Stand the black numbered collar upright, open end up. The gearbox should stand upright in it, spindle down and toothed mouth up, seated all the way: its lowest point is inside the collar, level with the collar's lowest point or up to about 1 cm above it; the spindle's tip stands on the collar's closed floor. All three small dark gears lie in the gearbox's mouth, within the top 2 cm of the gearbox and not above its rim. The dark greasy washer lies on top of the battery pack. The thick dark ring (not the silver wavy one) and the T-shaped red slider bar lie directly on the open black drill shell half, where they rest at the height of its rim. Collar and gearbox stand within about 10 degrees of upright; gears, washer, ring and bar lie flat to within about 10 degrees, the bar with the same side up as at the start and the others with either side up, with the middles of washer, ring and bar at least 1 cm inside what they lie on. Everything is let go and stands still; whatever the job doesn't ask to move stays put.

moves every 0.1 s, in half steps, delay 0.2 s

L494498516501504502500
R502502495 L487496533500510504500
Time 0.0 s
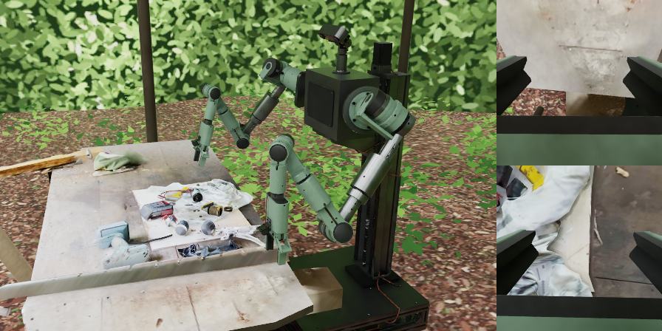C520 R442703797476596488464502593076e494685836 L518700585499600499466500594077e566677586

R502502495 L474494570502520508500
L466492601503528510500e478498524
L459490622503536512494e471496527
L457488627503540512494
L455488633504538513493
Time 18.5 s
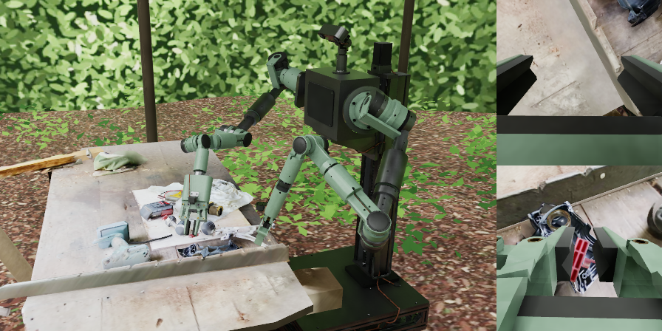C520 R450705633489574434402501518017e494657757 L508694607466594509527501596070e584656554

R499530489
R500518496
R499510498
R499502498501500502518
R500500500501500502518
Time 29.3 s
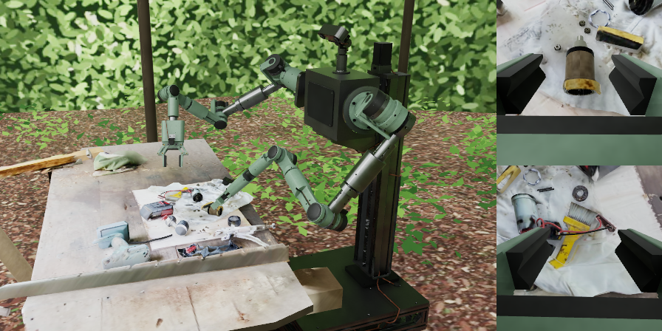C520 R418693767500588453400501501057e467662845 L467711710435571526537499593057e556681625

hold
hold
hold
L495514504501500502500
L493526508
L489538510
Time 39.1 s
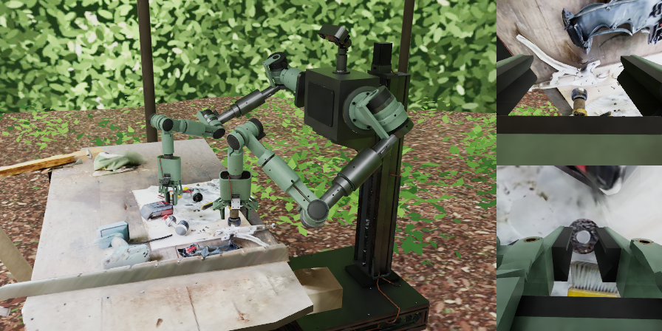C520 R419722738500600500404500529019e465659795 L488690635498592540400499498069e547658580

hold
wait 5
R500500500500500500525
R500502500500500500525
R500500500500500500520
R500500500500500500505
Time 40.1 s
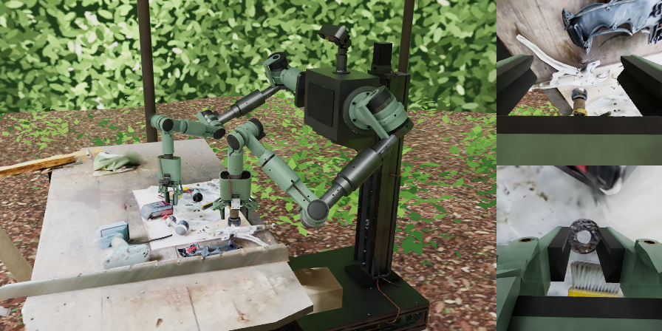C520 R419722738500600500404500529031e465659795 L488690635498592540400499498069e547658580

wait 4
R500502500
R500504500
R500504500
R500504500500500500477
R500502500500500500477
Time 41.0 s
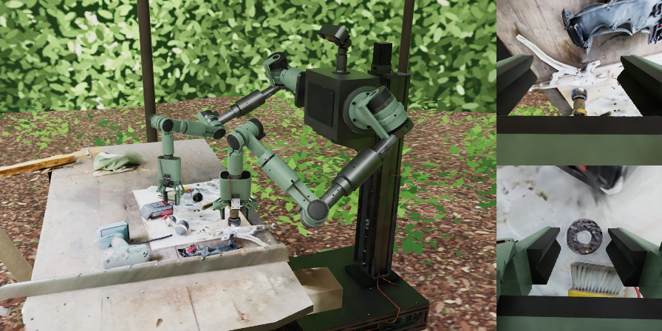C520 R419723738500600500404500529042e466659795 L488690635498592540400499498069e547658580

R500500500500500500484
R500502500500500500493
R500502500500500500493
R498500501500500500493
hold
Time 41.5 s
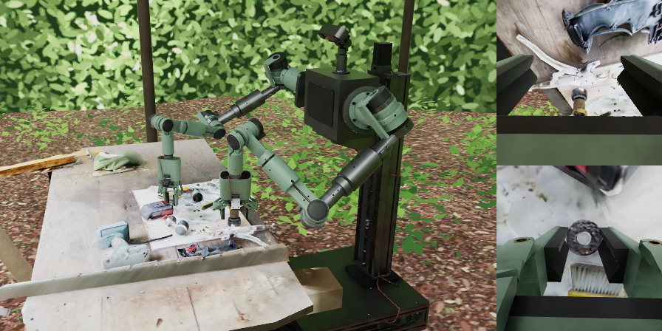C520 R419723737500600500404500529027e465659794 L488690635498592540400499498069e547658580

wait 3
R500482500
R500462500
R497432495498504501490
R493410486496506502490
R475430448489524505490
R457458414481540511490
R450486400477546513490e521488443
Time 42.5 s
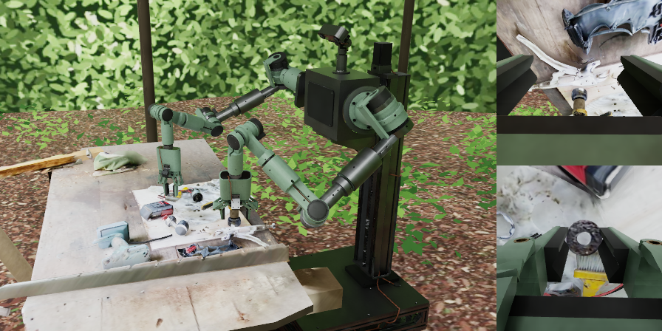C520 R418710735500600499406500534027e464655792 L488690635498592540400499498069e547658580

R449504398477548511490e529494440
R472522432486530507490
R489528468495510503490
R497522488
R498512496
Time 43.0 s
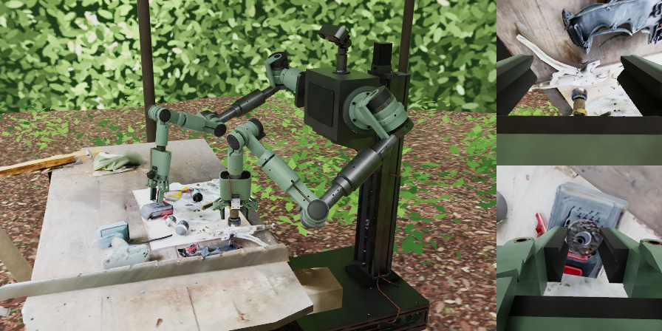C520 R408709714488598484423500564027e467652781 L488690635498592540400499498069e547658580

R500504500500502500514
R500502500500502500513
R500500500500500500511
hold
hold
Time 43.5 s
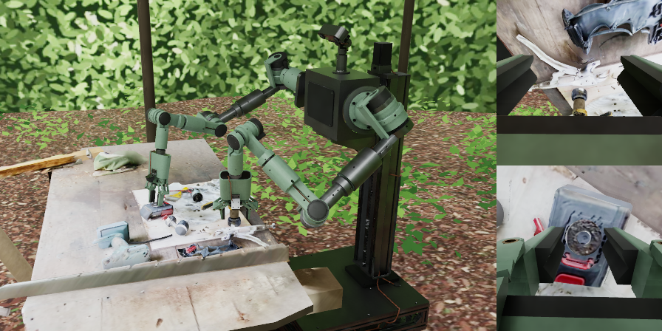C520 R407711713487598484424500565036e467653780 L488690635498592540400499498069e547658580

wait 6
R504490498
R508480498
R538474495504496498500
R567472492506494495500
R602484486510492493492
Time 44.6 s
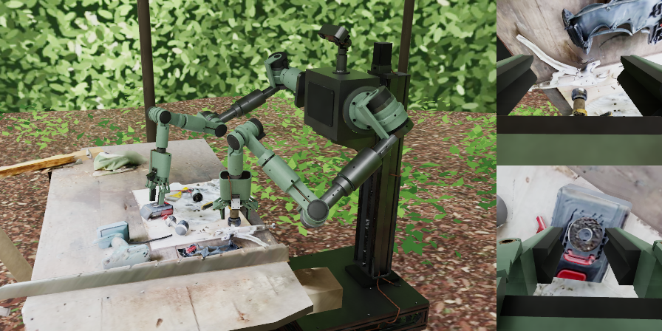C520 R409709714487598485424500565038e468653780 L488690635498592540400499498069e547658580

R625496484514492491492
R634504482514490489487e556526455
R632506483513490489494e559524456
R608522486512492492493
R580538491508492494500
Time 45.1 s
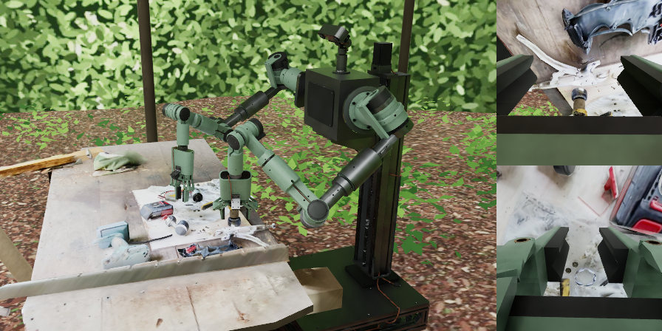C520 R438706710495600495419500559025e477657772 L488690635498592540400499497069e547658580

R544544494505496497500
R517544498
R504530500
R503516501
R500504500
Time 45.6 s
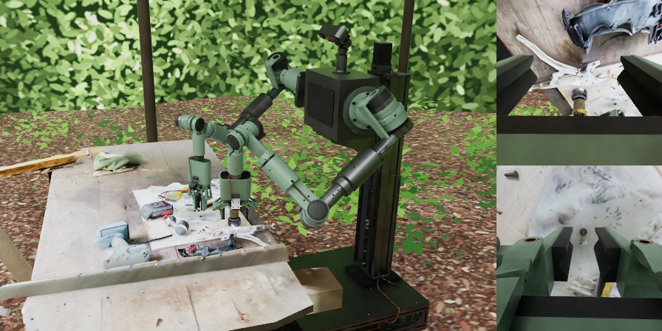C520 R452715708499600500417499556020e485662769 L488690635498592540400499497069e547658580

hold
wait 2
R501510502
R501520502499502498500
R501528502
R500532500
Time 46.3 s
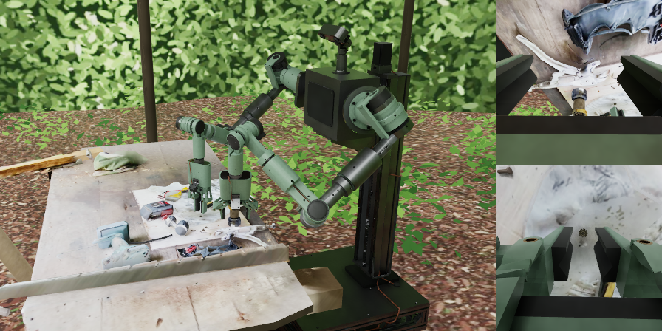C520 R452717708499600500417499556020e486663770 L488690635498592540400499497069e547658580

R500524500
R501512502
R500504500499500498480
R500502500499500498480
R500502500500500500489
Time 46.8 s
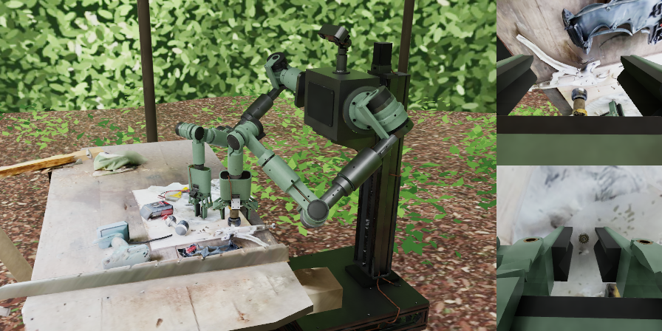C520 R453723708500600500418500557016e487665771 L488690635498592540400499497069e547658580

hold
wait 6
R500488500
R500476500
R500450500
R500428500
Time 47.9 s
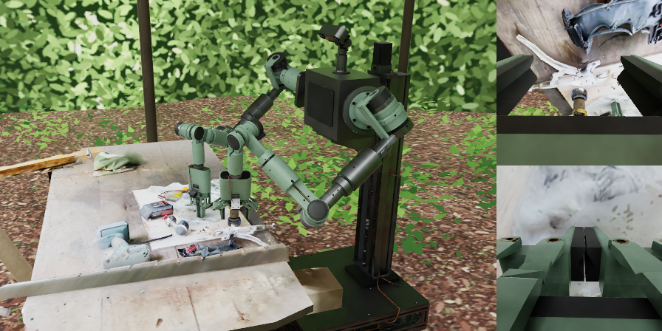C520 R453722708500600500418500557001e487664770 L488690635498592540400499497069e547658580

R505414496
R512412492
R541432483500498500500
R566454475500496500500
R595476463500492500500
